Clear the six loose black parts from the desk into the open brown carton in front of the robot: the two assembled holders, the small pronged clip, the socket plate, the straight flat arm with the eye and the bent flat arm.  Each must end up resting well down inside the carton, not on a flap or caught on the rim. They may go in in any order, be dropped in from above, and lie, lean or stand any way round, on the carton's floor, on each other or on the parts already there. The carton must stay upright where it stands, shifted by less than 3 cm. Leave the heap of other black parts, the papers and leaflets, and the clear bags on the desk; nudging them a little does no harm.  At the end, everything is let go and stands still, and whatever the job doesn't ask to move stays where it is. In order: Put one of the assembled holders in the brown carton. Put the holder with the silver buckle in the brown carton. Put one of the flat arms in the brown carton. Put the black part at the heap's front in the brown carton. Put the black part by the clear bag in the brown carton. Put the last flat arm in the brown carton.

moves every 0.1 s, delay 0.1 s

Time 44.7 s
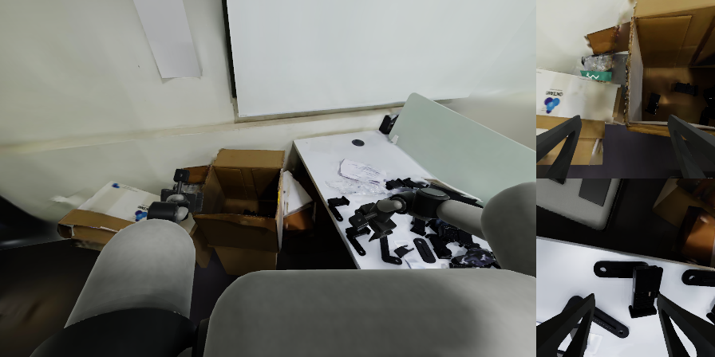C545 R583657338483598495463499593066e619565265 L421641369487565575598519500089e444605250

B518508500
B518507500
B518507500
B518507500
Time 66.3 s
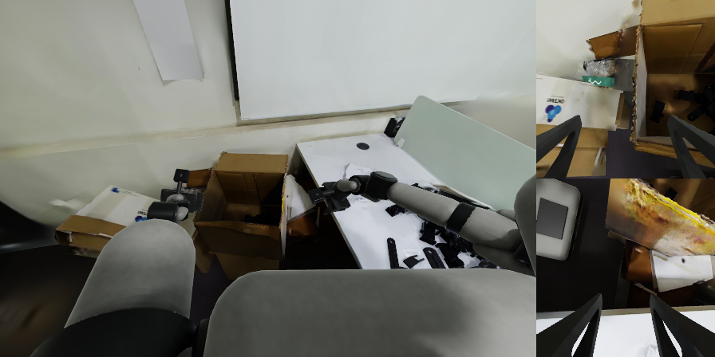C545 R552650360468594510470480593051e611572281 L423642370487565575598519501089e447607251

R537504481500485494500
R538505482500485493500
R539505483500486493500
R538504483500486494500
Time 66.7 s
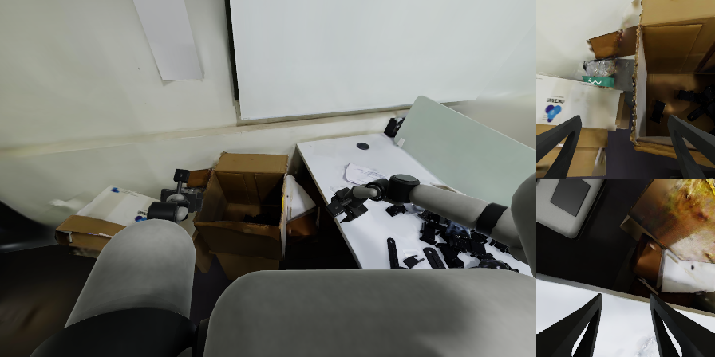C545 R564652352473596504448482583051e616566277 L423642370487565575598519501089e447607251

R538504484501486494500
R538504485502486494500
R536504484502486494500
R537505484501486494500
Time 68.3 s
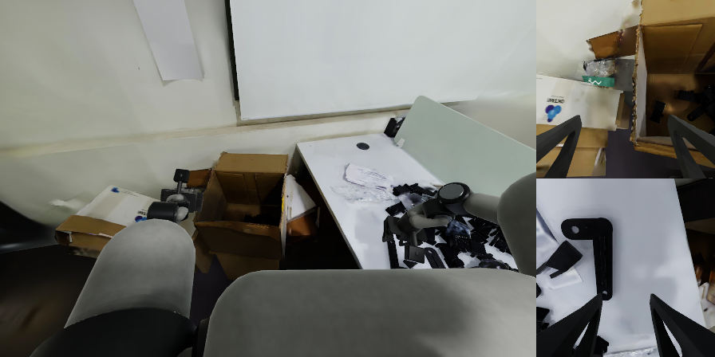C545 R608661331496600500403496524051e623557270 L423642370487565575598519501089e447607251

R511502493500497498500
R510502494
R509501495500497499500
R508502495500497499500
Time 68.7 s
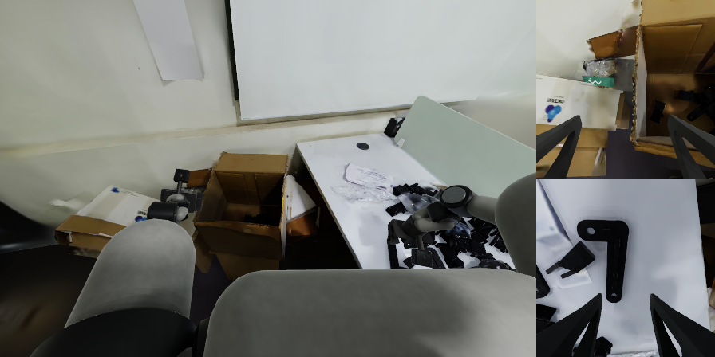C545 R612662329498600501402498520051e623557269 L423642370487565575598519501089e447607251

R509502495500497498500
R506501496
R503500498
hold
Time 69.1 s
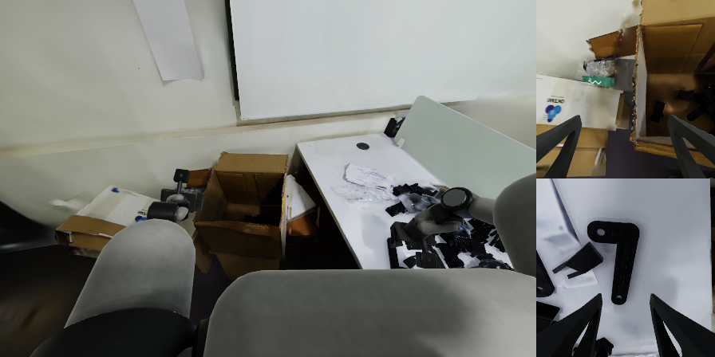C545 R614663328499600501401499517051e623557268 L423642370487565575598519501089e447607251

hold
hold
hold
hold
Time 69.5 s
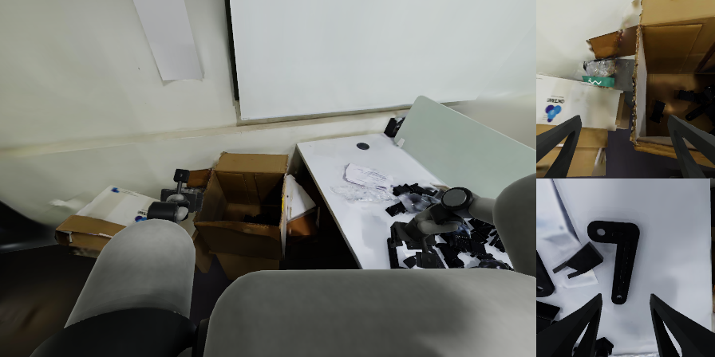C545 R614663328499600501401499517051e623557268 L423642370487565575598519501089e447607251

hold
hold
hold
hold
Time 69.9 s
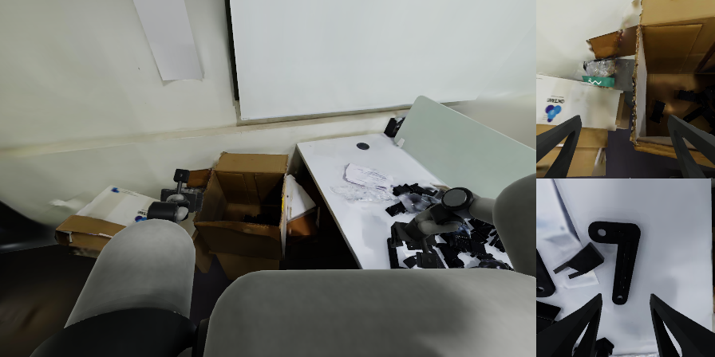C545 R614663328500600501401500517051e623557268 L423642370487565575598519501089e447607251

hold
R501510499500505500500
R503521498500509500500
R502533497499510500500
R497538498499508501500
R496529501500505500500
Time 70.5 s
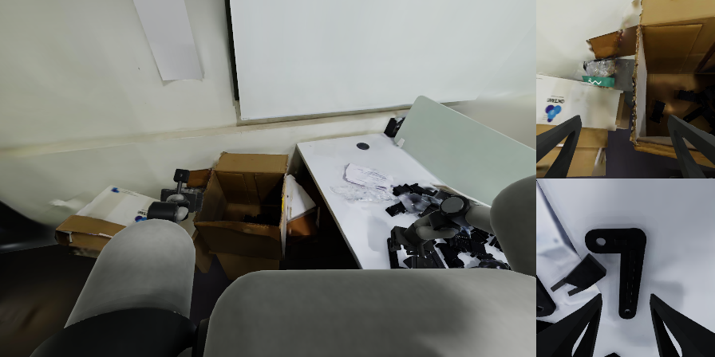C545 R616671327499600500404499526051e622562269 L423642370487565575598519501089e447607251

R496516501
R498508503
R501505504501501500461
R500504504501501500461
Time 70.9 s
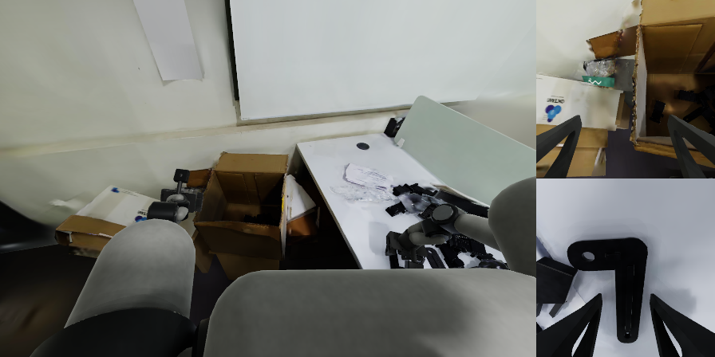C545 R615678326500600499404500529044e620568269 L423642370487565575598519501089e447607251

R498503502501500500475
R496502502501500501486
R497494502501500500486
R497485501501500500486
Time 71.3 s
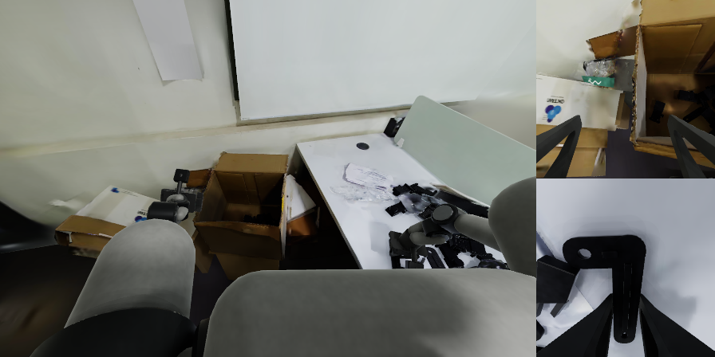C545 R615678327500600500404500529027e620568269 L423642370487565575598519501089e447607251

R498476502
R504471502
R499469507
R494471508
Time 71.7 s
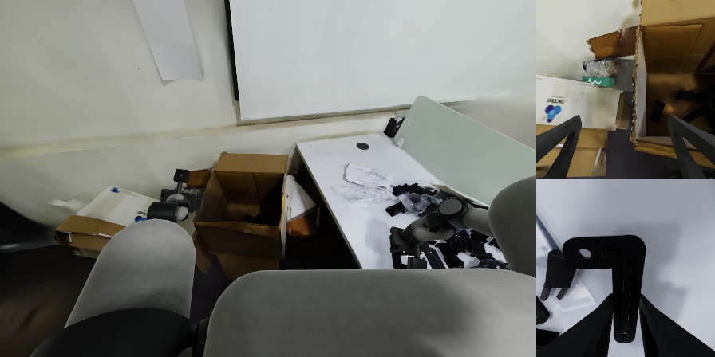C545 R613669327498600500404498528027e622561268 L423642370487565575598519501089e447607251

R496484506
R500495503
R502500501
R502500500
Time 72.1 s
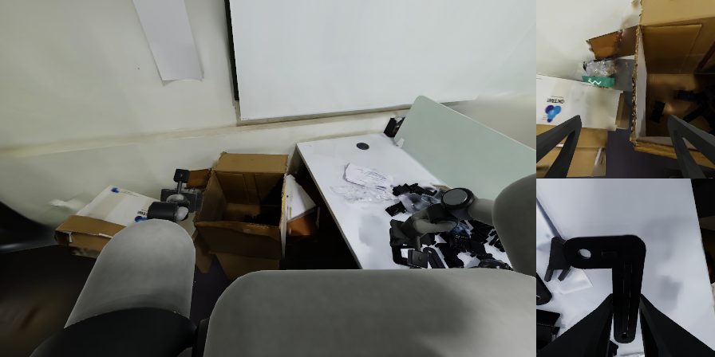C545 R611663329498600501404498528027e623557268 L423642370487565575598519501089e447607251

R502500500
hold
hold
hold
hold
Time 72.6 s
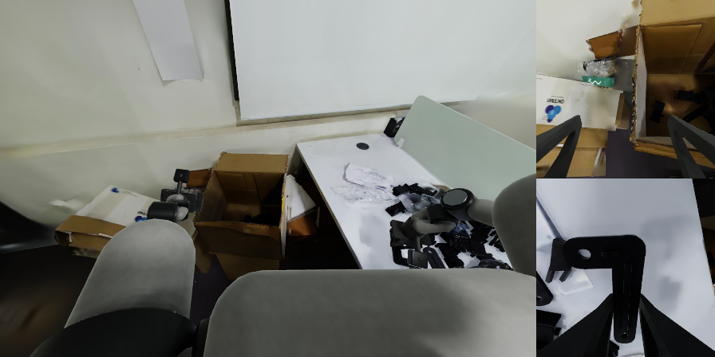C545 R611663329499600501404499528027e623557268 L423642370487565575598519501089e447607251

R492497504499505503490
R483494508499509505490
R475490515500513507490
R467489518501514509490
R465488518501514510490
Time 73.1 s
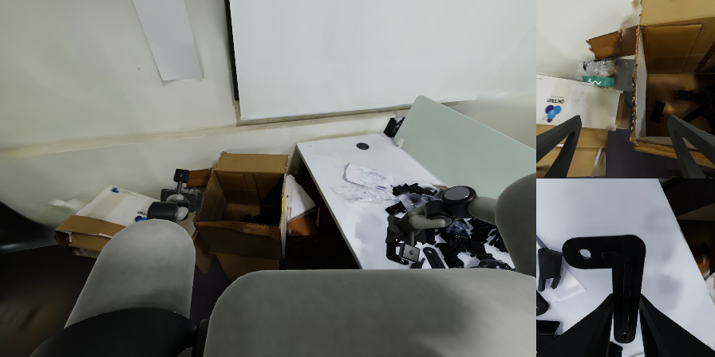C545 R605661332492600500410493544027e623556269 L423642370487565575598519501089e447607251

R465488517500515510490
R466488517500515509490
R465488517500514509490
R465488517500514510490
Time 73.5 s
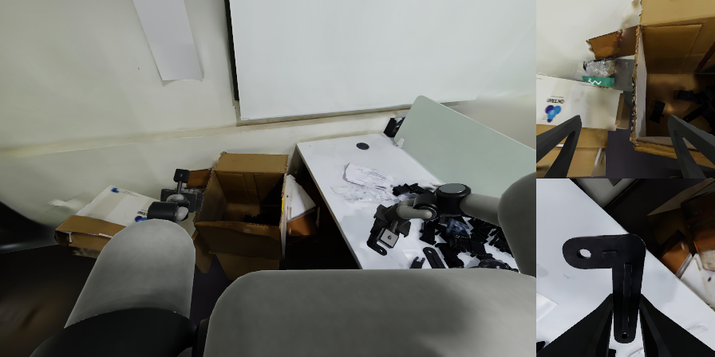C545 R593656338479598503424482563027e623556270 L423642370487565575598519501089e447607251

R466489517500515510490
R465490517500515509490
R464490516500514509490
R463490516500514510490
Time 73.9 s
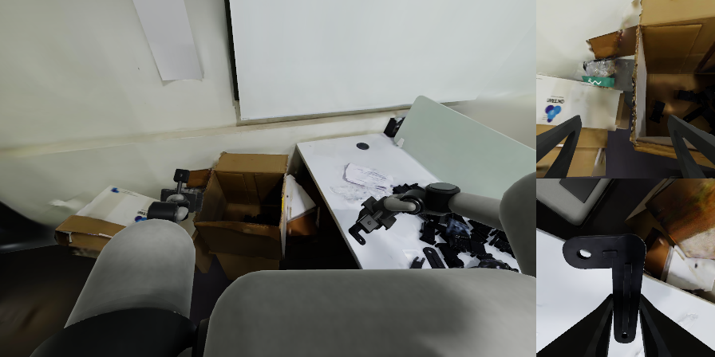C545 R580653344468594508444474578027e622558271 L423642370487565575598519501089e447607251

R464490517500515510490
R463491517500515510490
R462491516501514510490
R461491517501515511490
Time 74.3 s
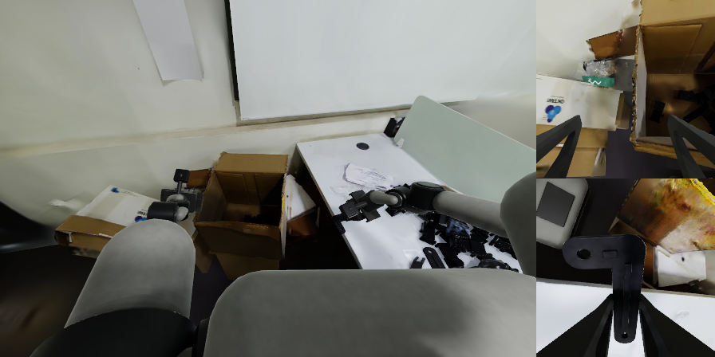C545 R568649351460590515466470589027e620562272 L423642370487565575598519501089e447607251

R461493516501515511490
R462493516501515511490
R462492517501515511490
R462492517501515510490
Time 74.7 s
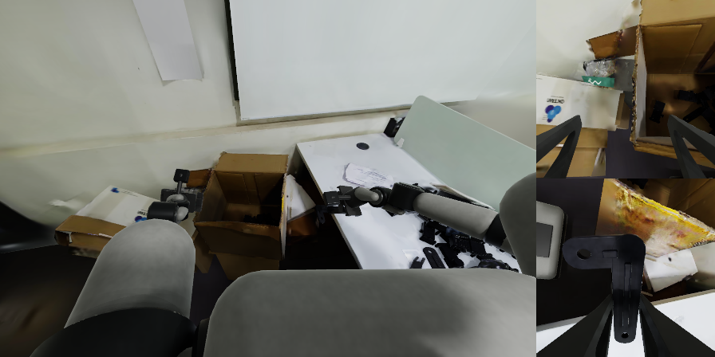C545 R554647357453585525491468594027e617568273 L423642370487565575598519501089e447607251

R461492518501515510490
R461492518501515511490
R462492518501516511490
R462491519502516511490
